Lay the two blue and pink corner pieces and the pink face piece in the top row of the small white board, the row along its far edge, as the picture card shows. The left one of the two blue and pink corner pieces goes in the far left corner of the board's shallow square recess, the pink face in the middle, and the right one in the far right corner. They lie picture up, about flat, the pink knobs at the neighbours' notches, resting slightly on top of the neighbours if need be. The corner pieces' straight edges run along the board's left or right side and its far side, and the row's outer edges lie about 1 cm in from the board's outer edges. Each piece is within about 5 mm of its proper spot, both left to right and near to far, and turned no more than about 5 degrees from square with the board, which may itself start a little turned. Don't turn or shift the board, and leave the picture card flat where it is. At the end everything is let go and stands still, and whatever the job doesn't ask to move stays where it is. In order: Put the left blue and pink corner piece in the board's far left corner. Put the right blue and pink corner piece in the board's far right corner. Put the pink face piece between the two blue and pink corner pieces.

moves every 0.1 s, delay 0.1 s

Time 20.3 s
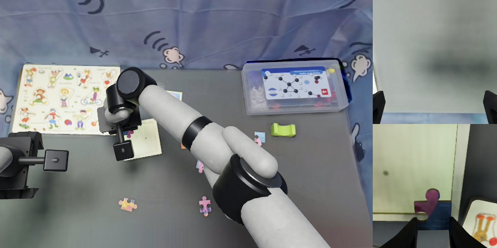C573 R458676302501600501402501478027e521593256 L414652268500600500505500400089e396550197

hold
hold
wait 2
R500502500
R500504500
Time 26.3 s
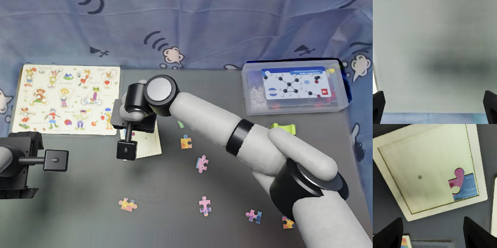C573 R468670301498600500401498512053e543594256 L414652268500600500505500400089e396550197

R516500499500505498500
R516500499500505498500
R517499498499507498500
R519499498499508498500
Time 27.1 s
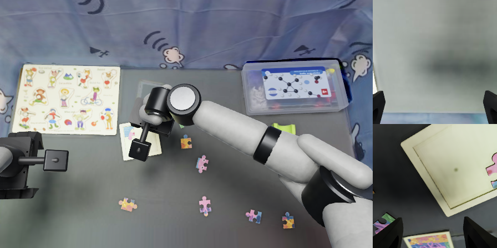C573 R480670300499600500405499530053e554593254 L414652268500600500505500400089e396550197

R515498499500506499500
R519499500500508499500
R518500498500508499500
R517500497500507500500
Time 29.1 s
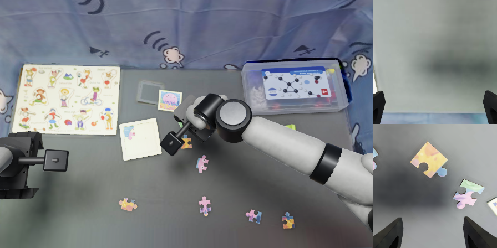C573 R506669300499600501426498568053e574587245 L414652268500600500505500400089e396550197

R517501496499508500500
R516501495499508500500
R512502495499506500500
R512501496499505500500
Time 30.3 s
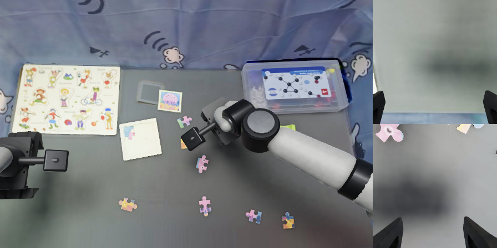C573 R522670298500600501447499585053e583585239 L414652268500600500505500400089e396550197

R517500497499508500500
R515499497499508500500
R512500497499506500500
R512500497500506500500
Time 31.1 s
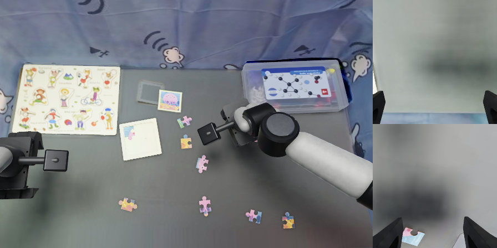C573 R533670297500600501464499593053e587583234 L414652268500600500505500400089e396550197

R512500497500506500500
R512500497499506500500
R513500497499507500500
R516500497500508500500
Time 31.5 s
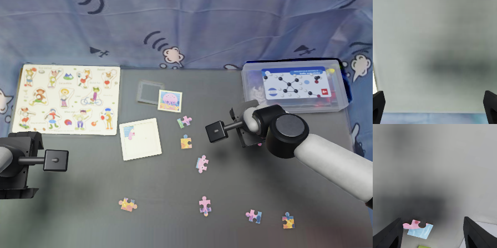C573 R538670297500600501471499596053e589582232 L414652268500600500505500400089e396550197

R515500496499508500500
R514500496499508500500
R512500498500506500500
R511501497500506500500
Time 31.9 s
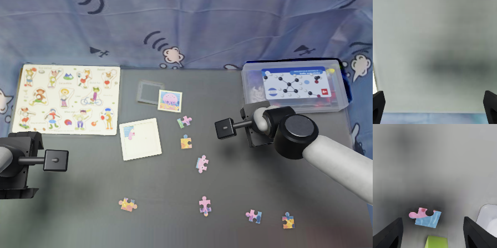C573 R544670297500600501481499598053e591581230 L414652268500600500505500400089e396550197

R510502497499506500500
R509502497499506501500
R509502498499506501500
R510502497499506500500
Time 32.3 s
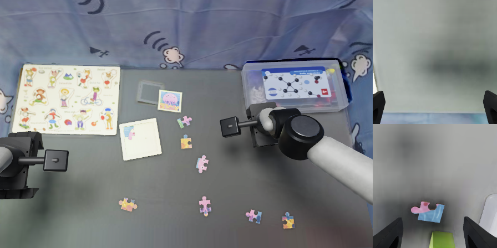C573 R547671297499600501487499599053e591581229 L414652268500600500505500400089e396550197

R508502497500505500500
R507501498500505500500
R507501498499505500500
R506501498499504500500
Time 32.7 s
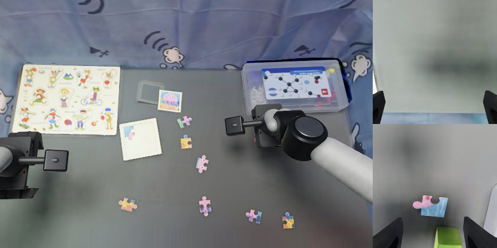C573 R550671296499600501493499600053e592581228 L414652268500600500505500400089e396550197

R505501498
R504502497499503500500
R504503498500505500500
R505504498500505500500
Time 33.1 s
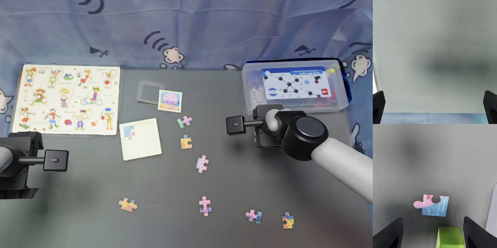C573 R550672296499600501496499600053e592582228 L414652268500600500505500400089e396550197

R504505497499505500500
R504504498499505500500
R505504499499505500500
R503504499499504500500
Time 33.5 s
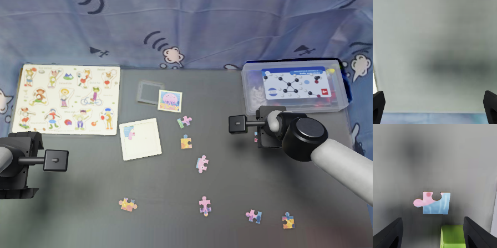C573 R552674296500600501502499600053e592583228 L414652268500600500505500400089e396550197

R502505499499504500500
R501503499500503500500e501507498
Re501505498
R500501496
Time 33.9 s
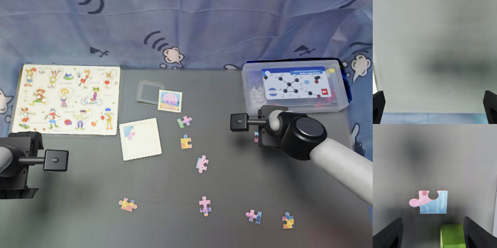C573 R553675297500600502506498600053e592585228 L414652268500600500505500400089e396550197

R500500496
R500500496
R500500496
R500499496
R500500496
R501500497
R501500497
R501500496
R501500496
R501500497
R501500497
R501503496498501500510
R501506495498501500510
R501508494498500500506
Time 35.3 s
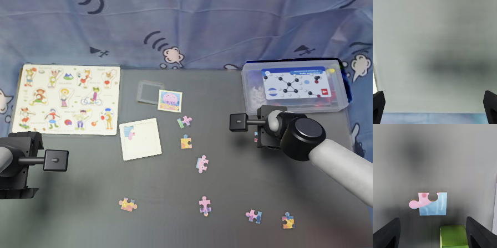C573 R553675297500600502506498600059e592585228 L414652268500600500505500400089e396550197

R501509495
R501507497
R498506498
R499504498
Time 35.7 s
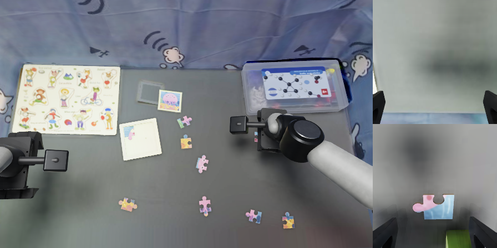C573 R553678295500600501507499600062e592587228 L414652268500600500505500400089e396550197

R499505499
R499505499
R499506499
R499506499
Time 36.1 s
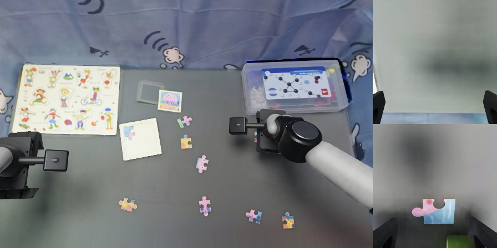C573 R553679295500600500507500600062e592588228 L414652268500600500505500400089e396550197

R499506499
R499505498
R499505499
R500506499
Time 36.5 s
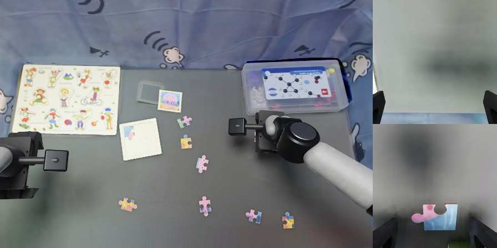C573 R553681295500600500507500600062e591589228 L414652268500600500505500400089e396550197

R500506498
R499504499
R499502499
hold
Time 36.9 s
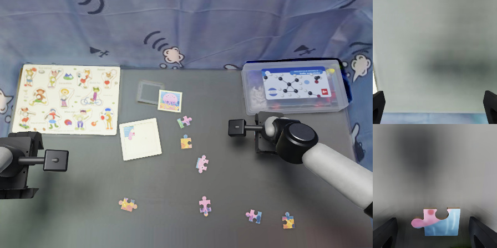C573 R553683295500600500507500600062e591590228 L414652268500600500505500400089e396550197

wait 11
R499501500500499500495
R499501500500499500495
R499501499500500500492
R499501499500500500492
R499501499500500500492
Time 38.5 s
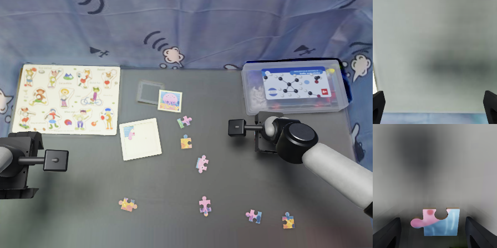C573 R553683295500600500507500600054e591590228 L414652268500600500505500400089e396550197

R499501499500500501492
R499501499500500500492
R499501499500500500492
R499501499500500500492
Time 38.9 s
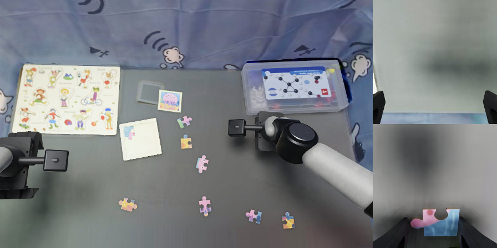C573 R553683295500600500507500600042e591590228 L414652268500600500505500400089e396550197

R499501499500500500492
R499501499500500500492
R499501499500500500495
R499501499500500500495
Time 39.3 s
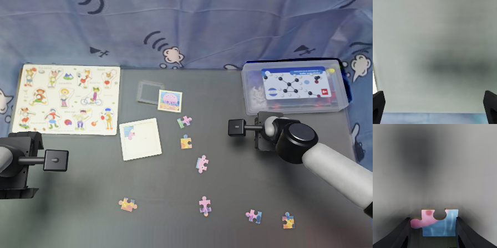C573 R553683295500600500507500600038e591590228 L414652268500600500505500400089e396550197

R499501499500499500506
hold
hold
hold
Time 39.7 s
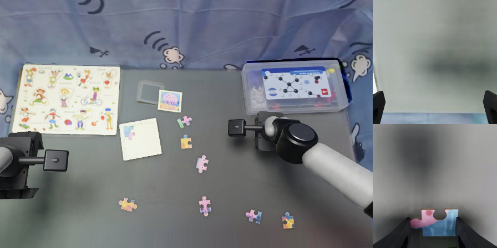C573 R553683295500600500507500600038e591590228 L414652268500600500505500400089e396550197

R500494501
R500488500
R501485500
R499484499
R497484498
R495485496498500500500
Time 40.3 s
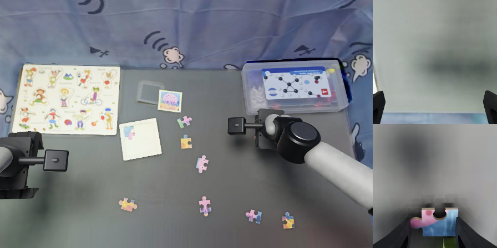C573 R552679296500600502505498600038e592588228 L414652268500600500505500400089e396550197

R495484497
R496484497498500500500
R497486497
R493491496498500500500
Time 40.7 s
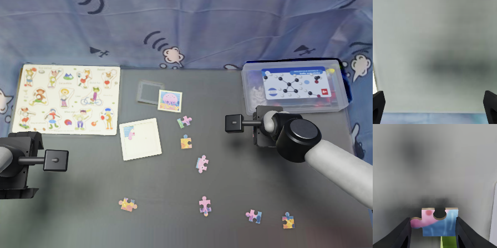C573 R550673296500600503504497600038e592585229 L414652268500600500505500400089e396550197

R490494496
R486495497498499500500
R482494499
R484493500499498500500
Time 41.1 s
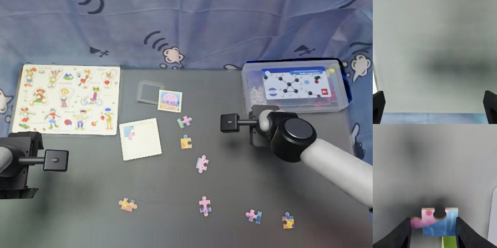C573 R546672296500600502503498600038e591585230 L414652268500600500505500400089e396550197

R485493499
R485493499
R488495499
R487496499498499500500
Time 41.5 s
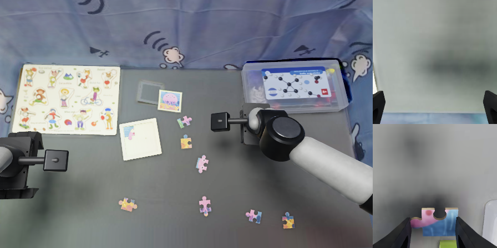C573 R540670297500600502502498600038e589586232 L414652268500600500505500400089e396550197

R487498498
R485498499499499500500
R486498499499499500500
R487498500
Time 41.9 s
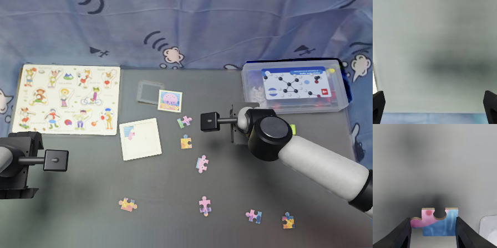C573 R534669297499600502499498600038e586587235 L414652268500600500505500400089e396550197

R487498500498499499500
R487498500
R490498499
R490498500499500500500
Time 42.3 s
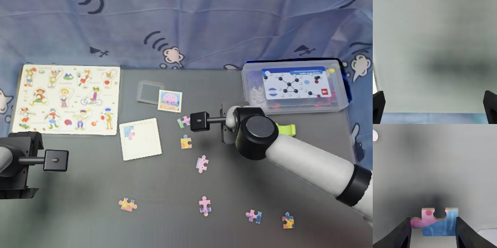C573 R528669297499600501497499600038e583588238 L414652268500600500505500400089e396550197

R490499499
R487499499498499499500
R486499499
R487498500499499500500e492506506
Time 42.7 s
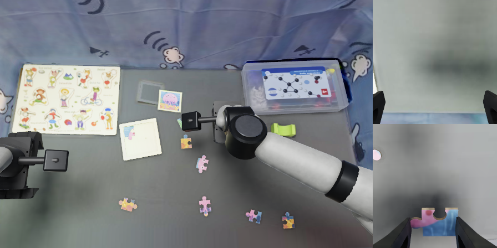C573 R523669297499600501496499600038e580590240 L414652268500600500505500400089e396550197

R487499500e493506505
R487500499
R488500498
R490499499498500499500
